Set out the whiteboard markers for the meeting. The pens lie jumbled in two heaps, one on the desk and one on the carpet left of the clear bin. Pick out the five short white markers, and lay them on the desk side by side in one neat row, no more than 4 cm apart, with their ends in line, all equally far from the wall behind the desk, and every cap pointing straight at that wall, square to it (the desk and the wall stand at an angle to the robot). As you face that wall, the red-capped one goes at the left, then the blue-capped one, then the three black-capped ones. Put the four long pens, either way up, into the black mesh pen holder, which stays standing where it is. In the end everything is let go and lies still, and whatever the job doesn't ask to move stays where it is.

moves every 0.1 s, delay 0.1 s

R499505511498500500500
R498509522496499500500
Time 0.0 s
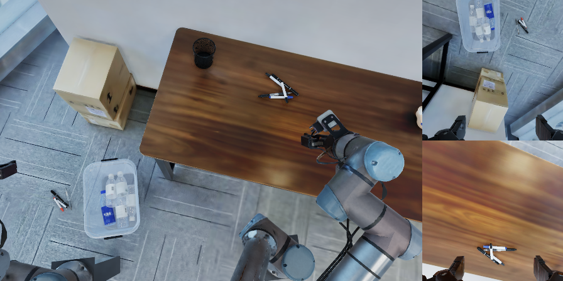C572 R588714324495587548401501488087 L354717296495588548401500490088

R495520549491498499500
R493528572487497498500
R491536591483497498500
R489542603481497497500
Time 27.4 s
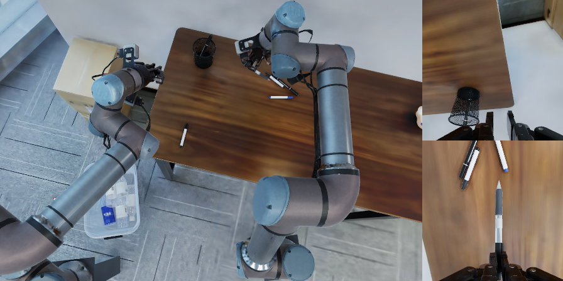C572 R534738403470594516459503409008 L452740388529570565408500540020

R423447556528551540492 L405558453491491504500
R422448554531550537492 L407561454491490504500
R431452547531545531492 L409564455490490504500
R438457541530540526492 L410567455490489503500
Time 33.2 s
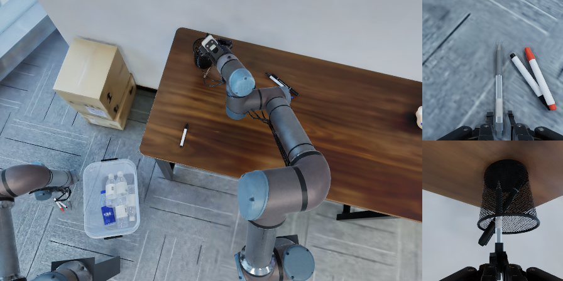C572 R502744427466543583408500462008 L299961307510597477408500460020

R500507501 L500504500
R500504501 L500502500
R500503501
R500503501
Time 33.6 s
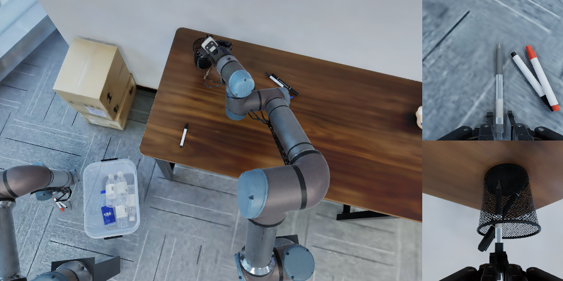C572 R502745427466543583408500462008 L299962307510597477408500460020

R500502500
hold
hold
hold
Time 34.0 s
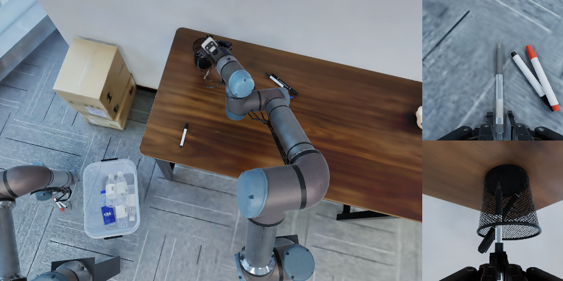C572 R502745428466543583408500462008 L299962307510597477408500460020

R500500500500500500518 L500499501500500500480
R500500500500500500518 L500499501500500500480
R500499500500500500518 L500500501500500500480
R500499500500500500518
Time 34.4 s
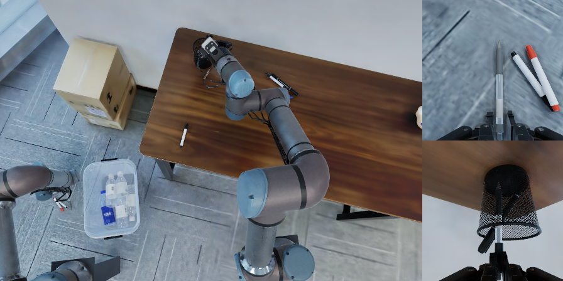C572 R502745427466543583408500462011 L299962306510597477408500460008

R503494494500500500515 L500497501500500501492
R505490488 L500494501500500501492
R511473474498500500500 L500485501500500501492
R516457461496500499500 L500477501
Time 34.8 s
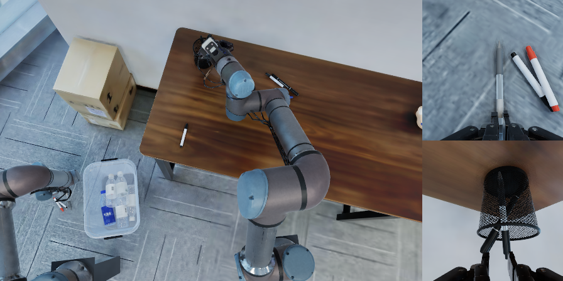C572 R503744426466544583408500462026 L299961306510597477408500460008

R517446459491500497500 L499455503502500501492
R516440460488500495500 L499435504
R513447469488500495500 L497418507505500502492
R510456476489500496500 L496407509506500502492
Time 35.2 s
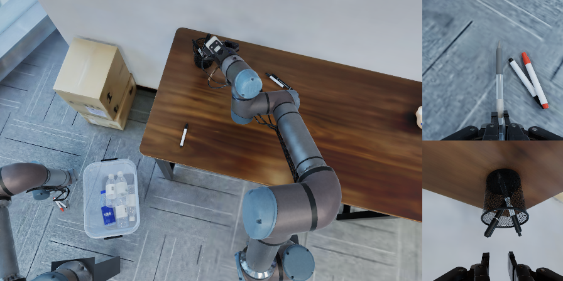C572 R507732417467551579408500462026 L299949307509597478408500460008

R507468485493500497500 L497418509506500502492
R504480491496500498500 L497432508506500502492
R502488495 L498454505504500502492
R501492498 L498472503
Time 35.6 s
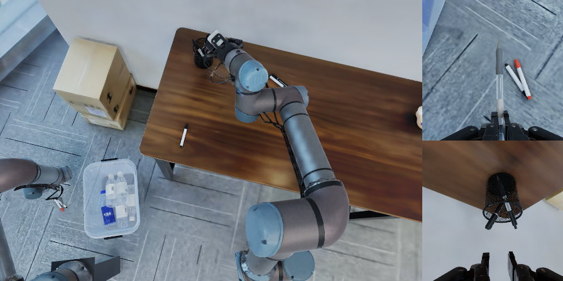C572 R508726413468556576408500461026 L298932309508598482408500460008

R501495499 L499485501
R500496499 L499493501
R500497499 L500497501
R500498500
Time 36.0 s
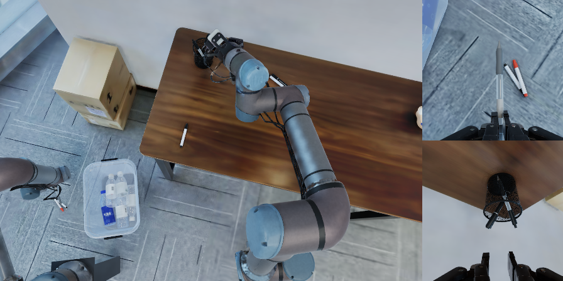C572 R509725413469557576408500462026 L298927309507598484408500460008

hold
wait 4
R507504497497496499500 L503490501
R515508493494492498500 L507480503
R536519483485480493500 L517455508502501500492
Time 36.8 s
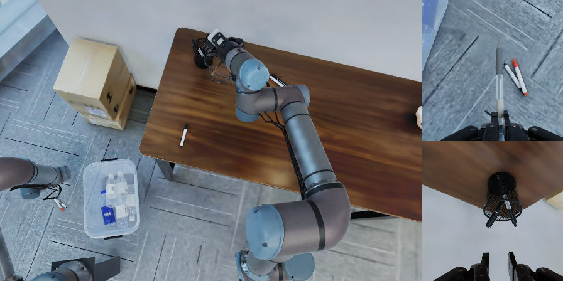C572 R509724413468557576408501461026 L298926310507598484408500460008

R555528474478470488500 L526432514503502501492
R574537464473460481500 L536416519505504501492
R587541458470453477500 L543405523506505502492
R596543453470449472500 L549402525507506502492
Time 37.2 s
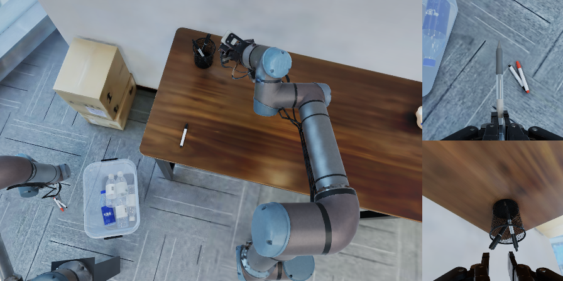C572 R524733407460575553422503438026 L305909314505599487407500462008

R600544450471446469500 L553400527508507503492
R602547449475445465500 L557401529509508503492
R604548448478445462500 L559402530510509503492
R597544453483449463500 L562404532511510503492
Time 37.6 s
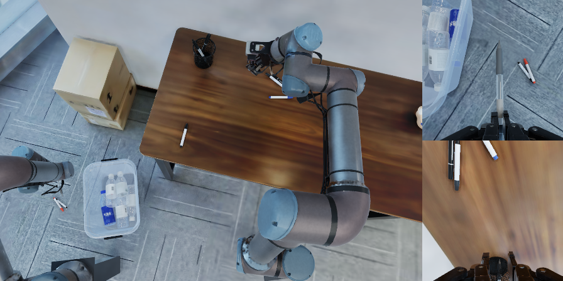C572 R548744396469593518457503410026 L317885321502600493405500468008

R590540457487453465500 L563406533511510503492
R572531467491462472500 L565407534512510503492
R555524475495471478500 L567409534513511503492
R536517484496481486500 L568410534513511503492
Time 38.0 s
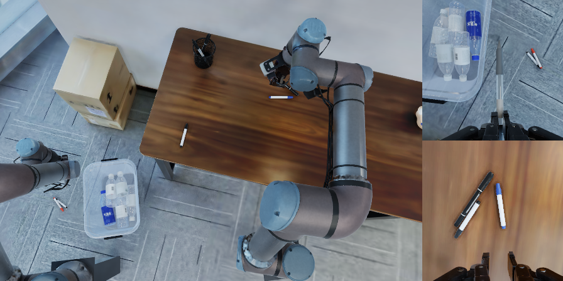C572 R568753387493600502494501400026 L332863330499600503403500476008

R521509490498489491500 L569411535513511502492
R511505495499494495500 L570412535514511502492
R506503497500498498500 L571412536514512502492
R503501498 L571413536514512501492
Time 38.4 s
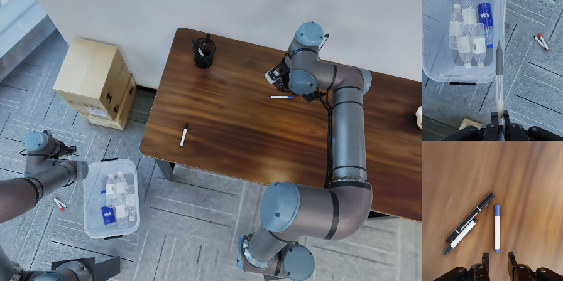C572 R573755385500600500503500400026 L347844338498599513401500484008

L572413536514512501492
L572413536514512501492
L572413536514512501492
L572412538515512500492
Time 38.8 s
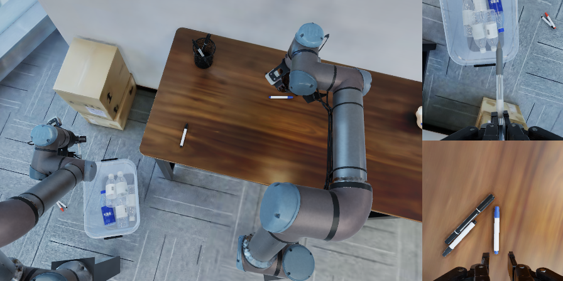C572 R574755385500600500503500400026 L366821349499597526400500496008

L572411538515512500492
L572412538515512499492
L572412538514512499492
L573413538514512498492
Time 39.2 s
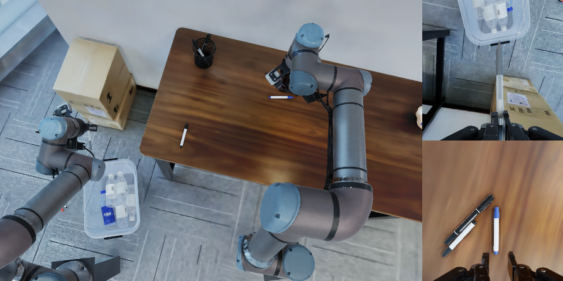C572 R574755385500600500503500400026 L383800359502593538400500506008

L574414539514512498492
L577416540514511498492
L578418541514511498492
L580421542513511498492
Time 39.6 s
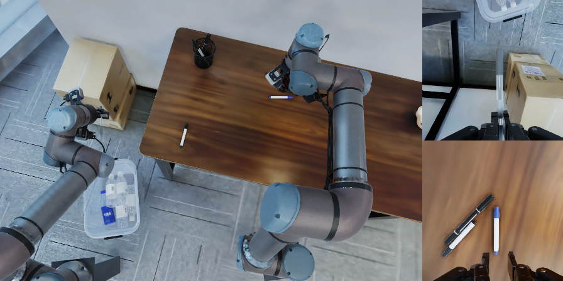C572 R574755385500600500503500400026 L402779369508587548401500515008

L582424543513511497492
L584427544512511497492
L586431544512510497492
L588434545511510497492
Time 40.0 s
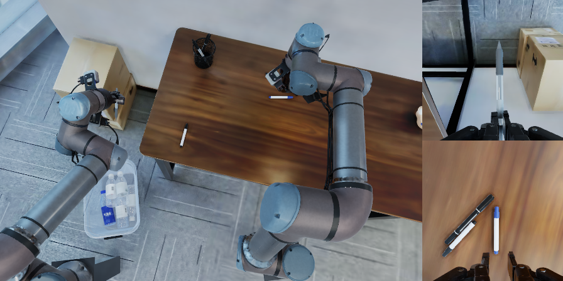C572 R574755385500600500503500400026 L419763378513582555403500523008

L589437546511510497492
L590440547510510497492
L592443548510509497492
L593446549510509497492
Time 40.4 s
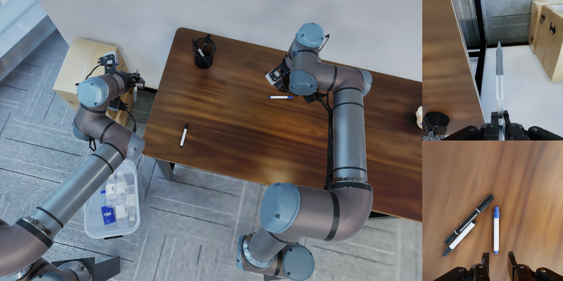C572 R574755385500600500503500400026 L440747390520576561405500531008

L594449549509509496492
L596452550509508496492
L597455550509508496492
L598458551508508496492
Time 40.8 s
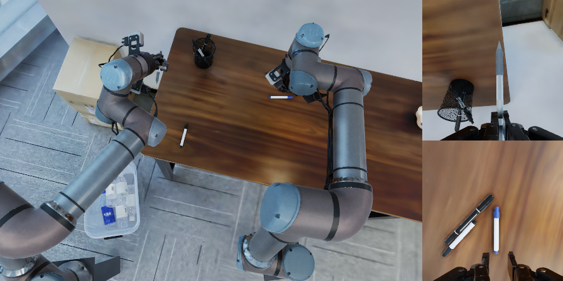C572 R574755385500600500503500400026 L463734403527570566408500538008

L598460551508507497492
L595462549507507497492
L591465547507507497492
L574472538506506497492
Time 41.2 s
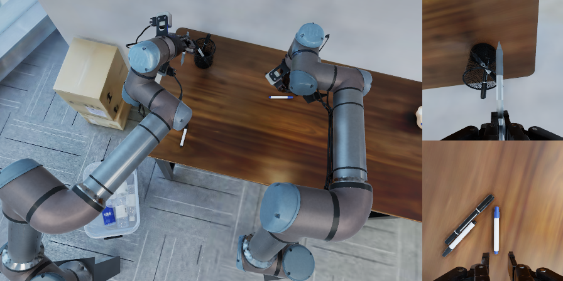C572 R574755385500600500503500400026 L489723417534564569410500544008

L559479530505505498492
L538487519503503498492
L523493511
L512497505
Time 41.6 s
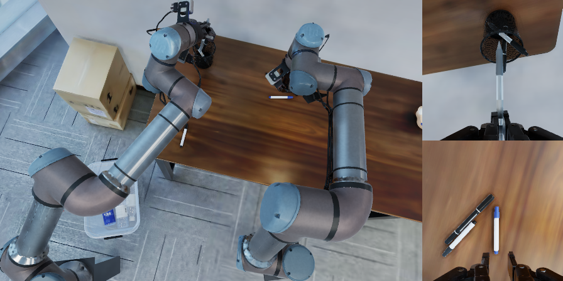C572 R574755385500600500503500400026 L502718424538561570412500547008

L506500502
L503501501
hold
hold
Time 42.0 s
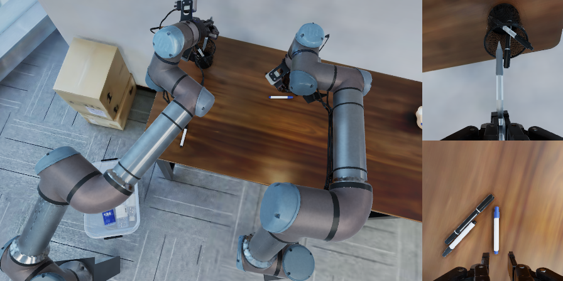C572 R574755385500600500503500400026 L504717425538560570412500548008

hold
hold
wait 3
R505509500 L501504505504500498492
R510518500 L504508509509500496492
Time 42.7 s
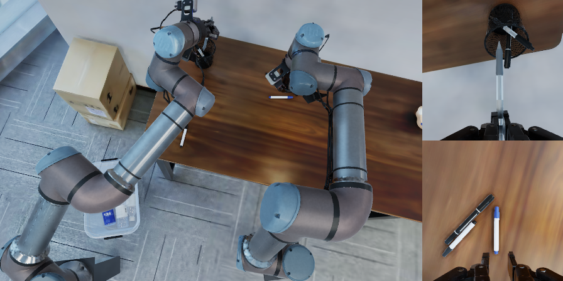C572 R574755385500600500503500400026 L504718425538560570412500548008

R518537500500500499500 L507522515515500492492
R525553500 L509535519519500490492
R523556500 L507550515516500491492
R519555500 L505564511511500494492
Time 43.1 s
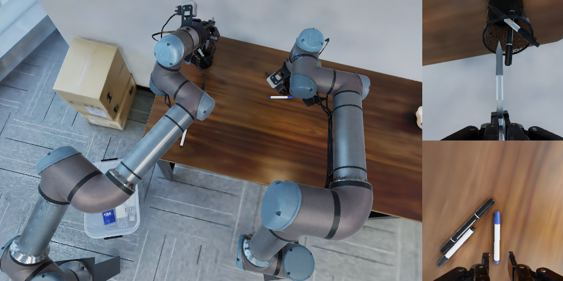C572 R577762385500600500503500400026 L506722428541551576412500548008

R512546500 L502564506507500497492
R507538500 L500558503503500498492
R504528500 L500548501
R503520500 L499539500
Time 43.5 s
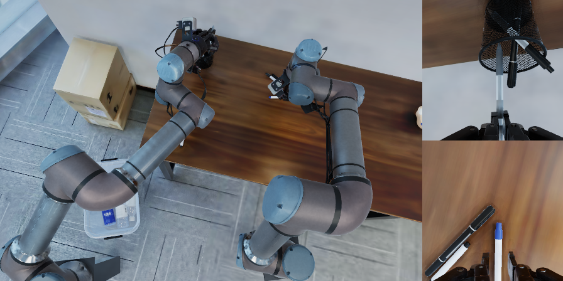C572 R581775385501600500503500400026 L507738430543543579412500548008

R502513500 L499529500
R502508500 L499521500
R501504500 L499514501
R501502500 L499508501
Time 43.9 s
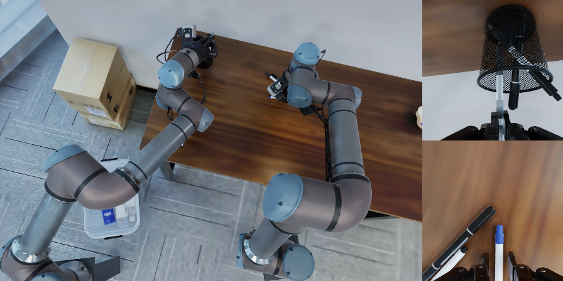C572 R581778385501600500503500400026 L507745430544543579412500548008

L499505501
L499503501
L499502501
hold
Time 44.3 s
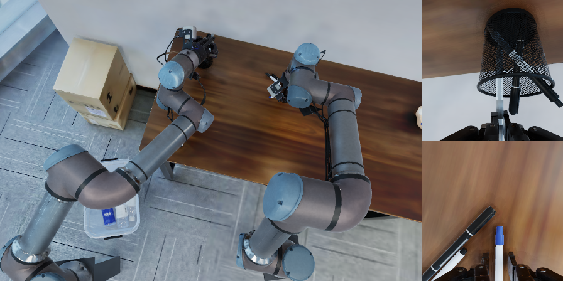C572 R581778385501600500503500400026 L507746430544543579412500548008

hold
hold
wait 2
R500499500500500500473 L500499500500500500518
R500499500500500500473 L500499500500500500518
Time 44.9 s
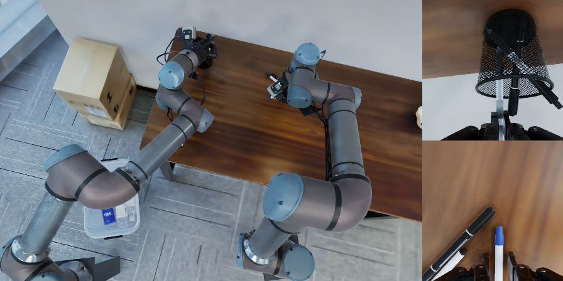C572 R581778385501600500503500400026 L506746430544543579412500548008

R499499500500500500473 L500499499500500500518
L500499499500500500518
R500498500500500500482 L496492491500500500511
R500495500500500500491 L491485484
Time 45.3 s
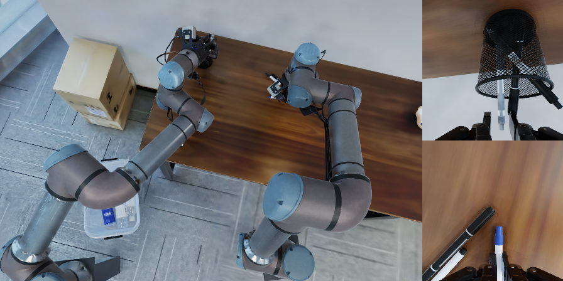C572 R581778385501600500503500400009 L506746430543543579412500548026

R500489500500500500491 L480468464498500501500
R500483500500500500491 L471455446496500503500
R499469500 L464449433493500505500
R498457500 L460447426489500507500
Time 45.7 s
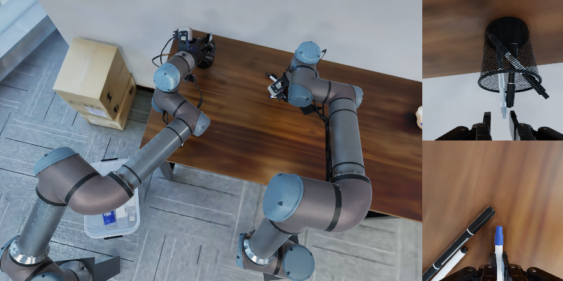C572 R581776385501600500503500400009 L502740423543545578412500548026

R495443500 L465456435490500506500
R491433500 L471465446491500505500
R490440499 L480477463494500504500
R490449499 L488486477496500502500
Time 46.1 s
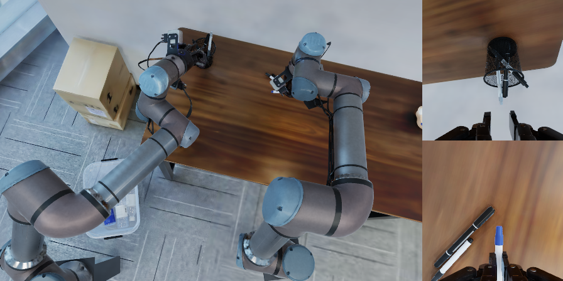C572 R580762385501600500503500400009 L493729406540554574412500548026

R493465499 L494492487
R495479499 L497495493
R497488499 L499497496
R498494500 L500497498
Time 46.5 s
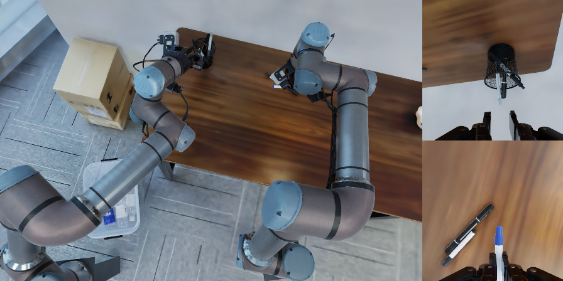C572 R578754385501600500503500400009 L492727403540556573412500548026

R499497500 L501498499
L501498499
hold
hold
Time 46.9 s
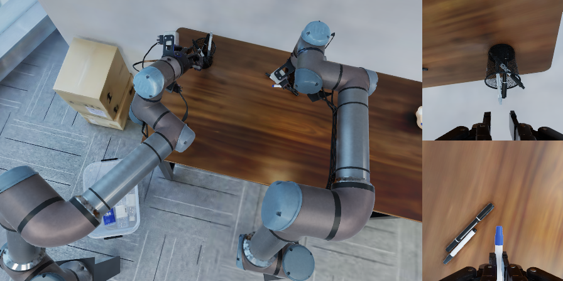C572 R578753385501600500503500400009 L492727403540556573412500548026

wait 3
R491501496500496500491 L490504496500499500500
R483501492500493500491 L480508490499498501500
R460503482500485500491 L455518478498496502500
R440504473500478500491 L433527468496494502500
R421505465500471500491 L416534459495492503500
R409505459500467500491 L405539453494491503500
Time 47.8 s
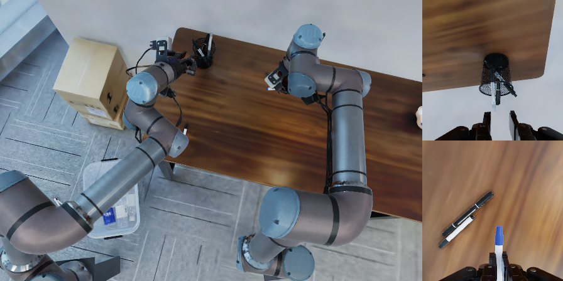C572 R570753381501600500514500401009 L483730398537558573411500546026

R402506456500464500491 L400544449494490503500
R398506454500463500491 L397547448494490503500
R397506453499463501491 L397551448493489503500
R396506453499462501491 L398553448493489503500
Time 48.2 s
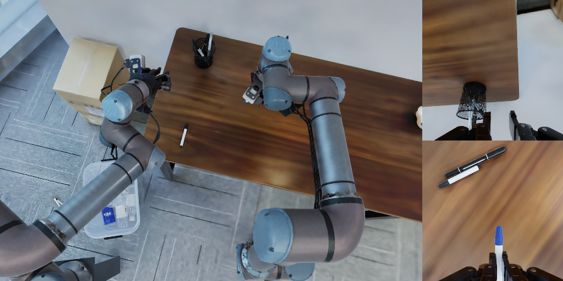C572 R547754371501600500541500409009 L460740386530562572408500539026

R396506453499462501491 L399556448492488503500
R395506453500462500491 L400558449492488503500
R395506452500462500491 L402561449491487503500
R395506452500462500491 L403564450491487503500
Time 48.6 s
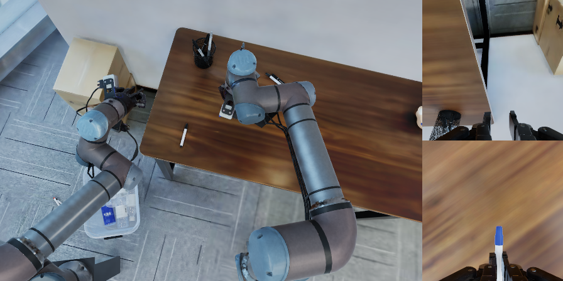C572 R519755358500600500571500429009 L434755372521568570404500529026

R396506452500462500491 L405567451490486502500
R396508453499462500491 L406570452490486502500
R401506456499464500491 L408572452490486502500
R407506458499466500491 L410575453489485502500
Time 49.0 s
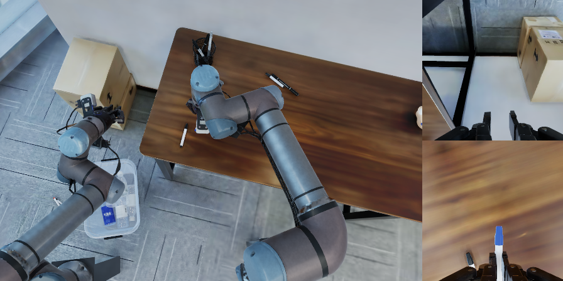C572 R494757347500600500589500455009 L411771360512574566402500518026

R425505466499473500491 L412577453489485501500
R442505473499479500491 L414579454489484501500
R462504482500487500491 L415583455488484501500
R477503490500492500491 L417585455488484501500
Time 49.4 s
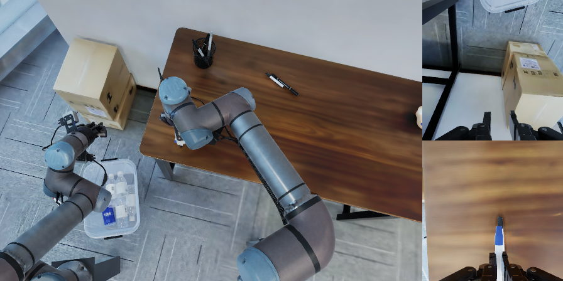C572 R478757339500600500597500474009 L393787351504579561400500507026

R488503495500496500491 L418587456488484500500
R494502498 L419587456488483500500
R497502499 L420588456487483499500
R498502500 L420588455487483499500
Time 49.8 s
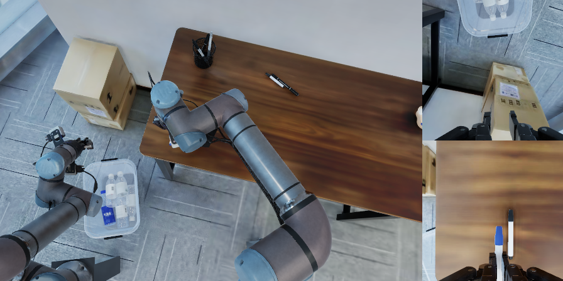C572 R474758337500600500598500479009 L371810339495585552400500491026

L420588455487483498500
L420588455488483498500
L420587455488483497500
L421587455488483497500
